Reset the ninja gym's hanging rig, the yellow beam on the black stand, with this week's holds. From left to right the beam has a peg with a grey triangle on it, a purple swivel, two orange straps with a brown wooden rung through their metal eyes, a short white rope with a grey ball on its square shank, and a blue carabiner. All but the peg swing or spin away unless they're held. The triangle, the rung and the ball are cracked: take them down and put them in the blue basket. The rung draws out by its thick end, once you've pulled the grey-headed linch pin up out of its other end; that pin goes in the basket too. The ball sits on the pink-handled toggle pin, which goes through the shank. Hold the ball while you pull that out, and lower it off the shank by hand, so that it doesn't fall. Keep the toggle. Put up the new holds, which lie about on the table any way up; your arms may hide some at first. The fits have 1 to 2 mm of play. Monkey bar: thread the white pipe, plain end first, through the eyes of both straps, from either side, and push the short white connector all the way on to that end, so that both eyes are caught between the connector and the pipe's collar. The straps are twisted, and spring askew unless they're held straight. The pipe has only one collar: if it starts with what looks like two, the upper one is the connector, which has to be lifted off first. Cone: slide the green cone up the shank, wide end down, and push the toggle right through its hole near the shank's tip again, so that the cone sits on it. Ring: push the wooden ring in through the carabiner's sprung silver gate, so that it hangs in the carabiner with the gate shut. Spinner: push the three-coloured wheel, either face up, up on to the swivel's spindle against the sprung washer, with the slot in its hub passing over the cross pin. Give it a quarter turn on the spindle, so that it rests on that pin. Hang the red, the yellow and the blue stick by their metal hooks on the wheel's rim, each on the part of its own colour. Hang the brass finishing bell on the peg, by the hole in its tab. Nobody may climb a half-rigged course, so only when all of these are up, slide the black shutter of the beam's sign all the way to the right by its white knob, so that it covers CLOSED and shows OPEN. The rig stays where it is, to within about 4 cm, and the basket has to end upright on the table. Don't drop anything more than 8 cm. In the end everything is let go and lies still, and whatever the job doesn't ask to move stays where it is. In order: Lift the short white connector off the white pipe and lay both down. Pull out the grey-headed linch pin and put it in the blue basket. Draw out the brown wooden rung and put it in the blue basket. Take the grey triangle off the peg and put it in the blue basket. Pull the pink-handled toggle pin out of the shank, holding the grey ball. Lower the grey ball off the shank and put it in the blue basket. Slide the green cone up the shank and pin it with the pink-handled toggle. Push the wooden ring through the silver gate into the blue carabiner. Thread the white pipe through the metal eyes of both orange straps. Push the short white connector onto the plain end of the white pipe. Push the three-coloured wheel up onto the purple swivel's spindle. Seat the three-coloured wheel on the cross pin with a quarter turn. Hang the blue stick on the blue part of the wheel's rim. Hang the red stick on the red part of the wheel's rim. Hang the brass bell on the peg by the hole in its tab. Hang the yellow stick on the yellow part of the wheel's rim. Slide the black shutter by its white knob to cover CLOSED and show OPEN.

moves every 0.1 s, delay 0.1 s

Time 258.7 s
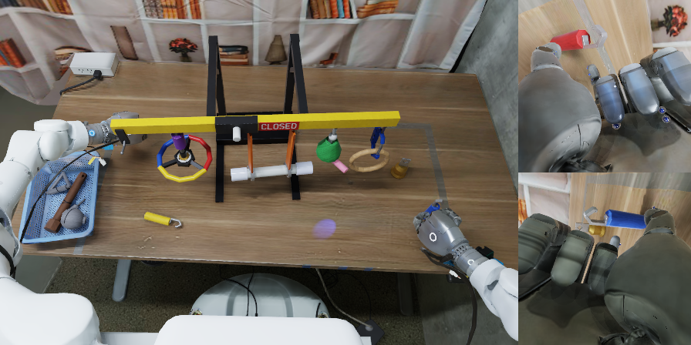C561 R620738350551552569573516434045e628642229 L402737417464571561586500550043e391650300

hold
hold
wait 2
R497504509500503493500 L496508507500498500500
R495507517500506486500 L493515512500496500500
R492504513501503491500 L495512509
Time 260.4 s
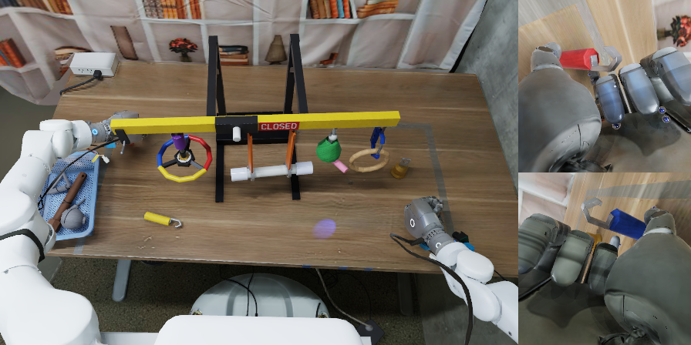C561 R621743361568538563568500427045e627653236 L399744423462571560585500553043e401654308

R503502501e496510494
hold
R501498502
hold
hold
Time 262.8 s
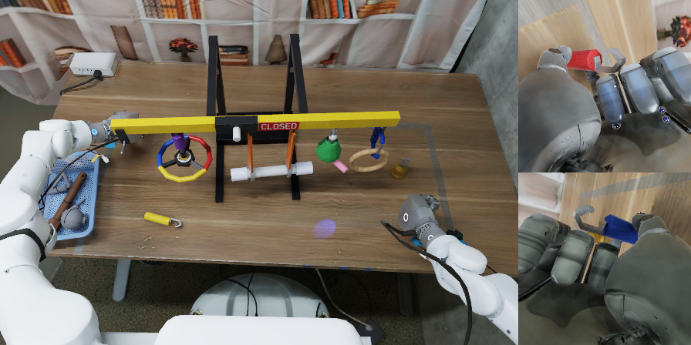C561 R610736353572551547556498417019e626653231 L398744423462571560585500553020e401654309

R466504486494506507490
R467503488495504506490
R465503490496502505490
R463501493497502504490
R464501494497501504490
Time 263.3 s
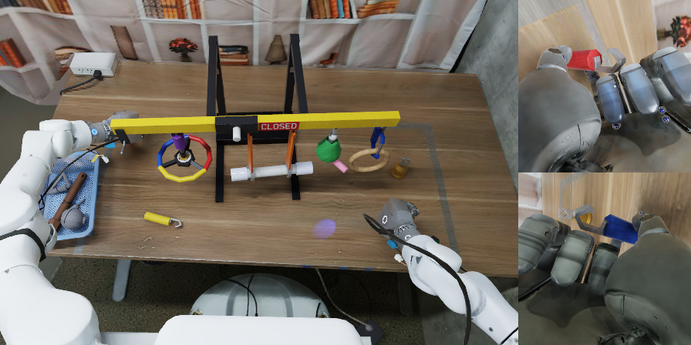C561 R595737348570562536549495413019e625657234 L398744423462571560585500553020e401654309

R463500496498499504490
R462499498499497503490e495515510
R461499499499496503490e494516510
R460499500500496502490
R460498502500495502490
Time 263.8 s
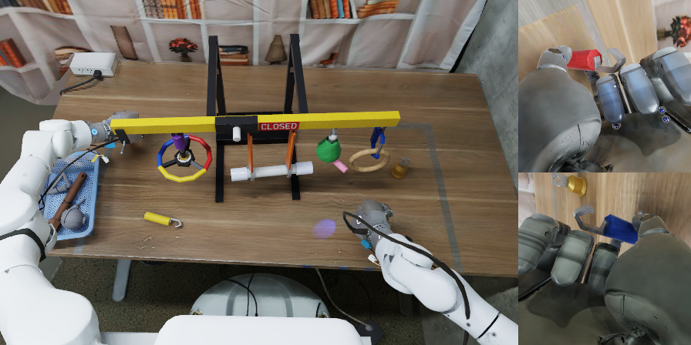C561 R578737347567565536551495414019e623663239 L398744423462571560585500553020e401654309

R458498501500494503490
R459498502500495502490
R459498501500495502490
R458497501500494502490
R460497501500494502490
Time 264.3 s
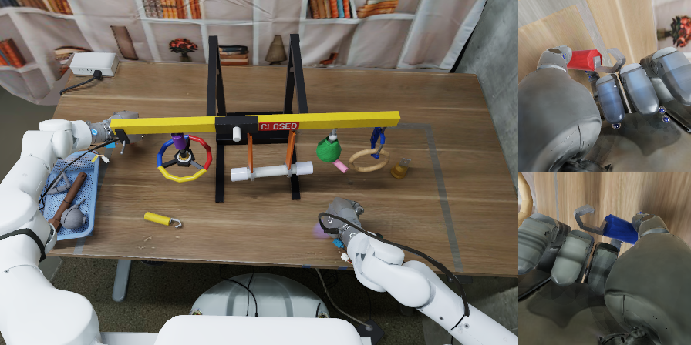C561 R559736348561567541558497419019e618673246 L398744423462571560585500553020e401654309

R460497502500495502490
R460498502500495502490
R459498502501494502490
R460498501501494501490
R461499500500495501490
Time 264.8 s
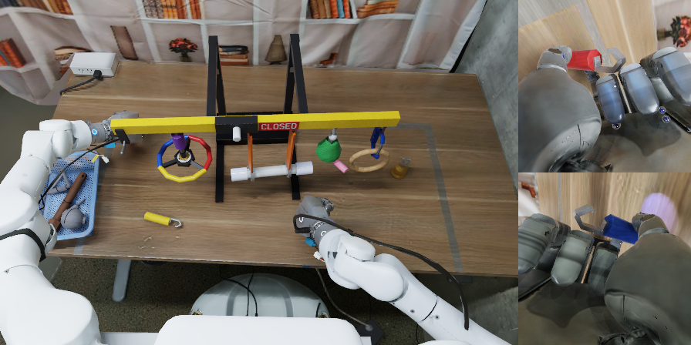C561 R538735349555569548566500425019e608684253 L398744423462571560585500553020e401654309

R461498501499495502490
R461498502500495502490
R462498502500495501490
R461499500500495501490
R462498501501495501490
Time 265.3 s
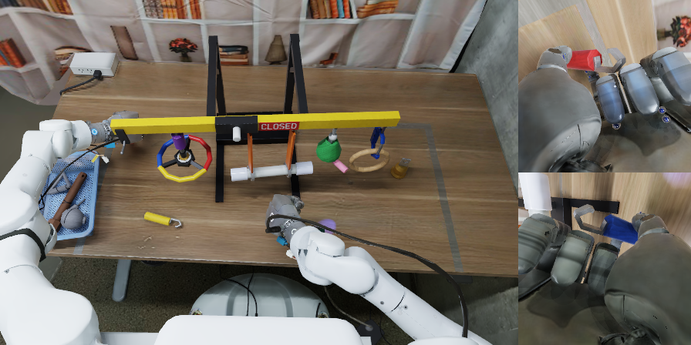C561 R521734350550570551571502429019e598692259 L398744423462571560585500553020e401654309

R462498501500494501490
R462497500501494500490
R463496500502495500490
R462497497501494500490
R462496497502494499490
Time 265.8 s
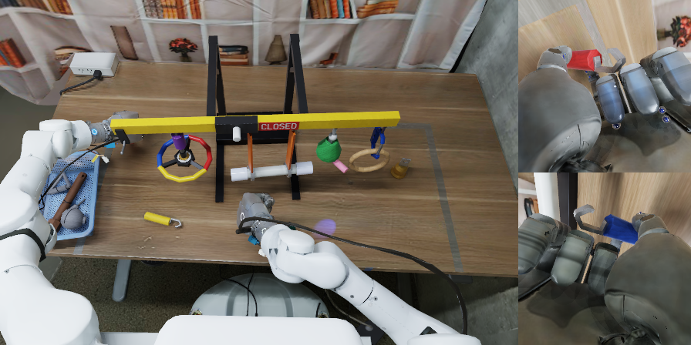C561 R500732351544569558577504436019e585697266 L398744423462571560585500553020e401654309

R463494497503494499490
R462495495503494499490
R463494495504494498490
R463494494504494497490
R462493494504494497490
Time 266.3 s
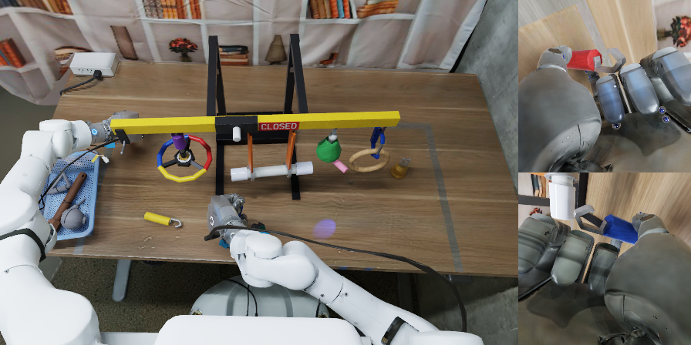C561 R484728350540564565582506443019e574699270 L398744423462571560585500553020e401654309

R462493494504494497490
R463493494504494498490
R463493494504494498490
R463493494504493497490
R463493494505493497490
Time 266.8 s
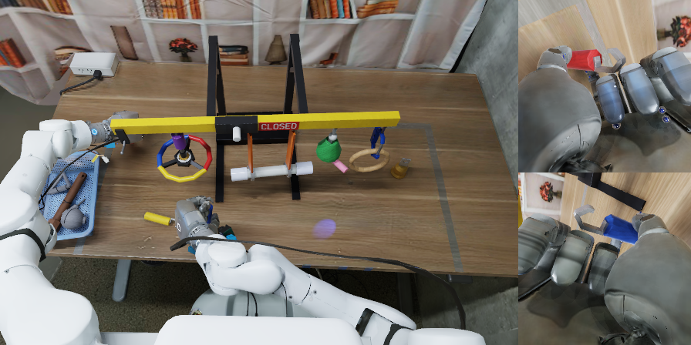C561 R466724347536558573587507452019e561699275 L398744423462571560585500553020e401654309

R464493495505494497490
R463494495504494497490
R463492497505494497490
R469493499504495497490
R471492505504494497490
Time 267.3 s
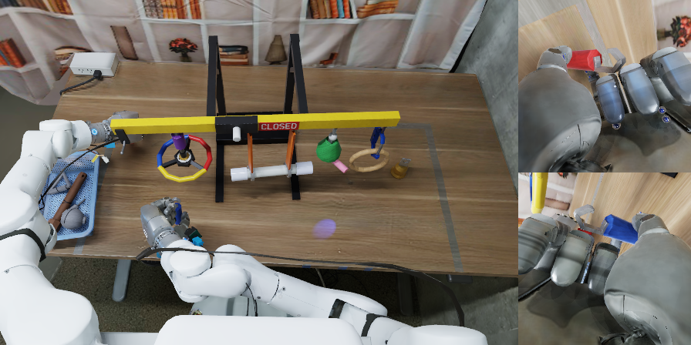C561 R448720346531550581592506461019e549697280 L398744423462571560585500553020e401654309

R471489512505494497490e478490512
R479490512504496498490e482492508
R485491517503497498490
R489489527504497497490
R489485530504498498490
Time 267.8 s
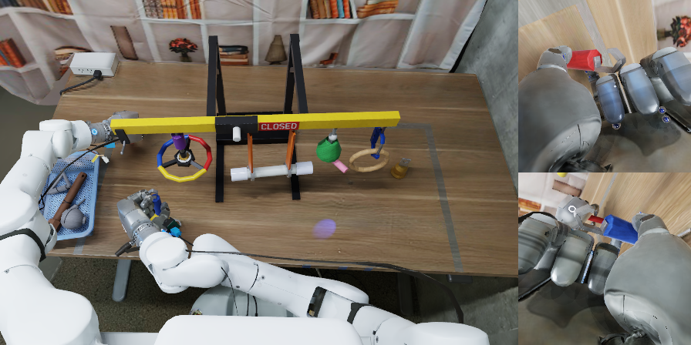C561 R437715354526544586595505469019e541693285 L398744423462571560585500553020e401654309

R495491519
R497494515502499499490
R497495515
R497492517502499499490
R497493514e499491514
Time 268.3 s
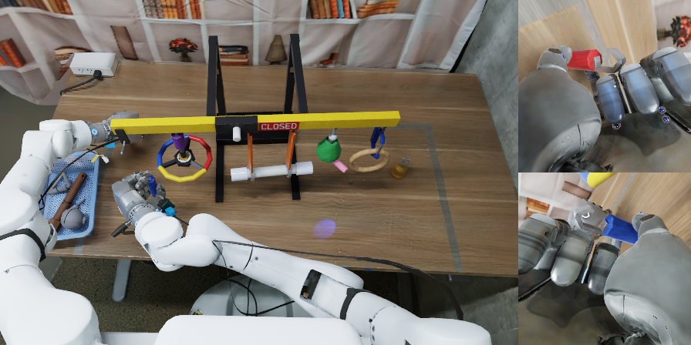C561 R435711363525540588595505470019e538688292 L398744423462571560585500553020e401654309

R498495511e500492513
R498495509502499499490
R498497507
R498498506
R498497507
